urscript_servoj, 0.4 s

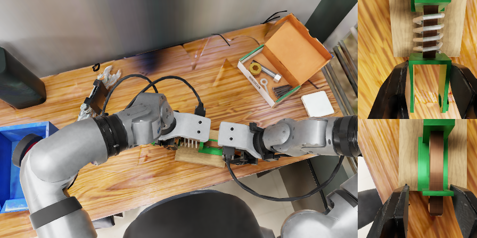R joints -97 -88 126 -35 68 12 6, 195 -132 43, 19 47 -86, 91 -40 -1, 42. L joints -106 30 -101 1 -48 39 -45, 251 -23 50, -10 -21 -97, -91 42 0, 38. Camera 87 15 698, 30 -8 -95, -27 -96 0
servoj([-1.6928, -1.5384, 2.2033, -0.6142, 1.1793, 0.2156, 0.1125]) # right
rq_move(120) # right
servoj([-1.8505, 0.5179, -1.7662, 0.0109, -0.8307, 0.6845, -0.7871]) # left
rq_move(134) # left

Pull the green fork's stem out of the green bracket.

servoj([-1.6768, -1.5165, 2.2031, -0.5964, 1.1827, 0.1989, 0.0942]) # right
rq_move(119) # right
rq_move(255) # left
